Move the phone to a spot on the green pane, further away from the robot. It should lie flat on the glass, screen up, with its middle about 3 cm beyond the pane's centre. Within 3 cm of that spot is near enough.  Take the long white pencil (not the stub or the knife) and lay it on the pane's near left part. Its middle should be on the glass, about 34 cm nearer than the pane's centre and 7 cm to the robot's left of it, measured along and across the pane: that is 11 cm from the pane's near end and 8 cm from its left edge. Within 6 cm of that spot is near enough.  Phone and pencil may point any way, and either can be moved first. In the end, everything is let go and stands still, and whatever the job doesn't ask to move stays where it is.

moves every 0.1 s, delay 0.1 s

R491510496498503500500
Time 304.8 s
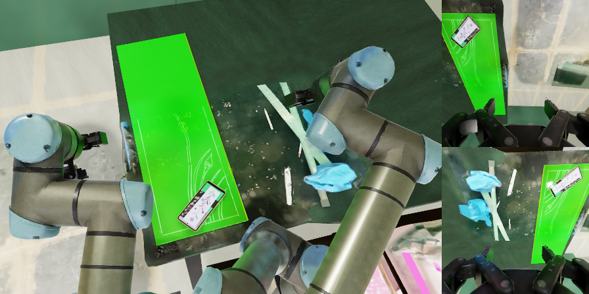C559 R556693400486588545403496477087 L419691363486587547404499473087

R483520492496506500500
R470534486494510501500
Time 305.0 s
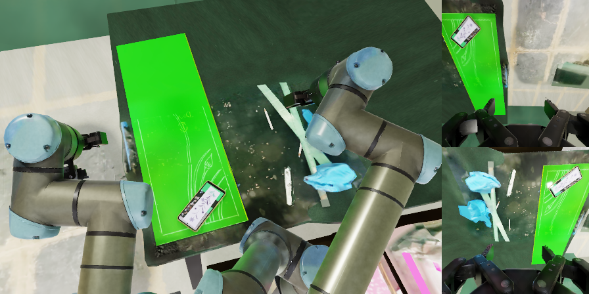C559 R556694400486589544403496477087 L419691363486587547404499473087

R465541483493512501500
R459548480492514501500
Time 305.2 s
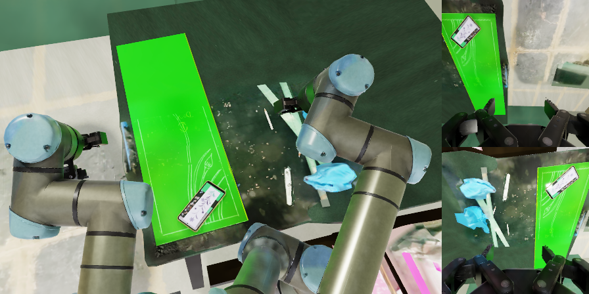C559 R549702397489591541401494485087 L419691363486587547404499473087

R458549480491515501500
R457551479491516501500
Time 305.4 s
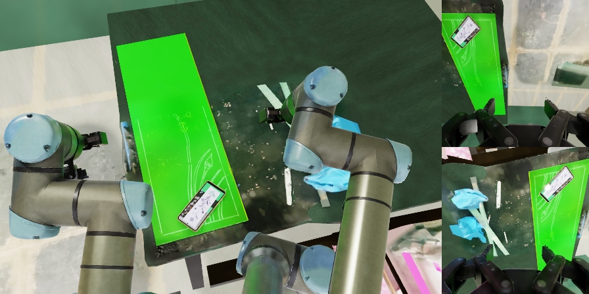C559 R542710393492593537400493495087 L419691363486587547404499473087

R457551479491516501500
R456551479491515501500
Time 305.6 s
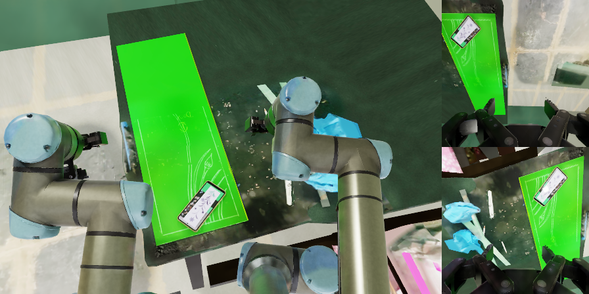C559 R534720389495595532400493505087 L419691363486587547404499473087

R456551480491515501500
R456551479491515501500
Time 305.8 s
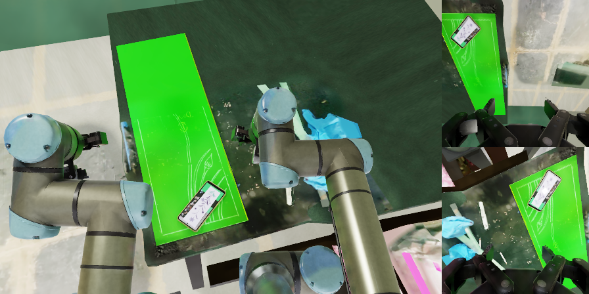C559 R526729386497596527401492515087 L419691363486587547404499473087

R457551479491515501500
R456551479490515501500
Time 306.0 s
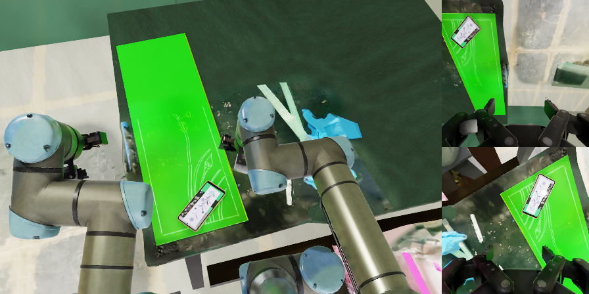C559 R518738382499598522403493525087 L419691363486587547404499473087

R456551479490515501500
R457553479491516501500
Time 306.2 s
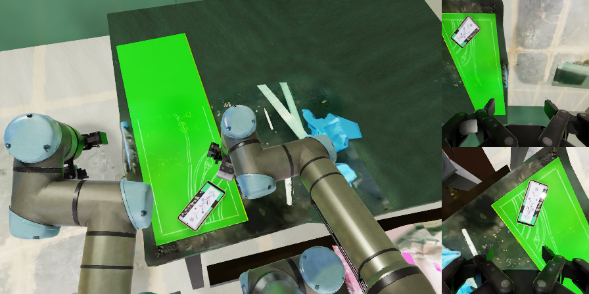C559 R510748378500599516406494535087 L419691363486587547404499473087

R459554480491516501500
R462555482491515501500
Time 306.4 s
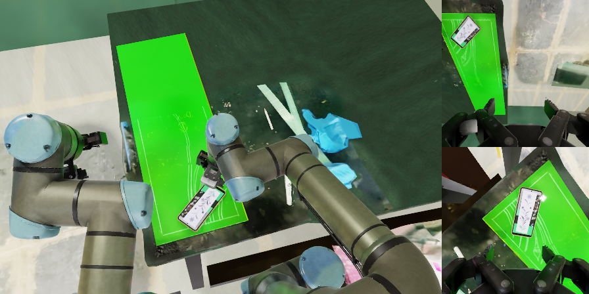C559 R502757374500599510410496544087 L419691363486587547404499473087

R464557483491515501500
R474554487494510501500
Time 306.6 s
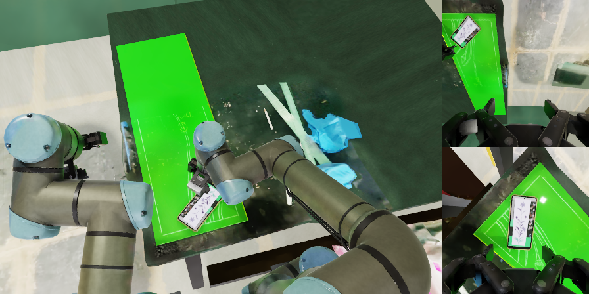C559 R495767371500600504415498553087 L419691363486587547404499473087

R482551491497505500500
R492539496
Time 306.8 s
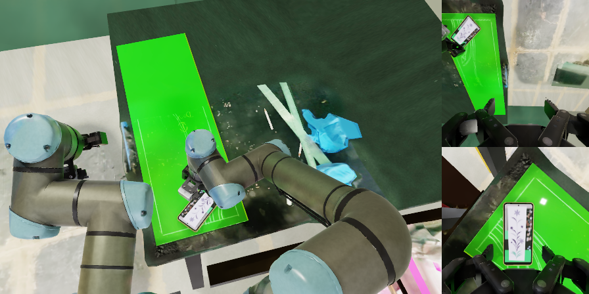C559 R490777369500600501419499558087 L419691363486587547404499473087

R496531498
R500515500
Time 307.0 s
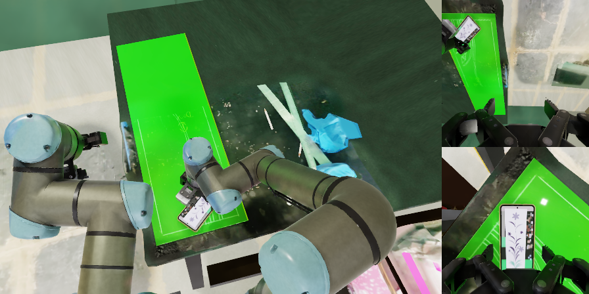C559 R489784368500600500419500558087 L419691363486587547404499473087

R500507500
hold
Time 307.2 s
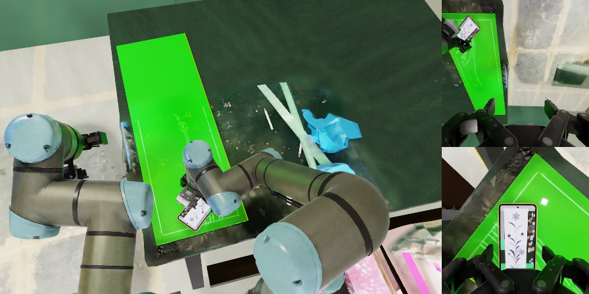C559 R489787368500600500419500558087 L419691363486587547404499473087

hold
R499507499
R498515498
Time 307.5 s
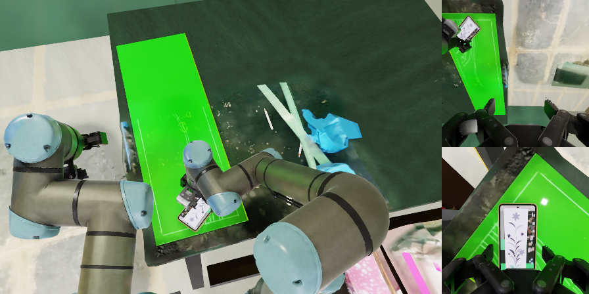C559 R489787368500600500419500558087 L419691363486587547404499473087

R498520497
R499518499
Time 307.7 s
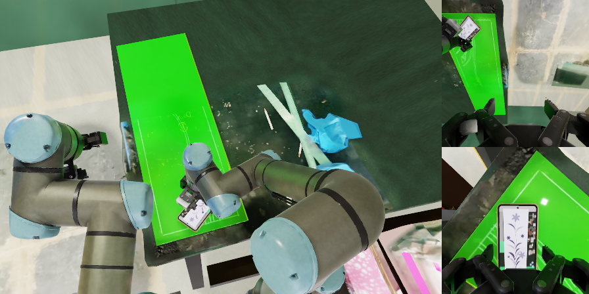C559 R488790368500600500419500558087 L419691363486587547404499473087

R500513500
R500510500
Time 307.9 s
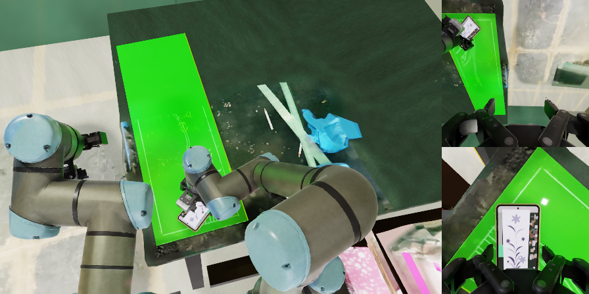C559 R488793368500600500419500558087 L419691363486587547404499473087

R500505500
R500502500
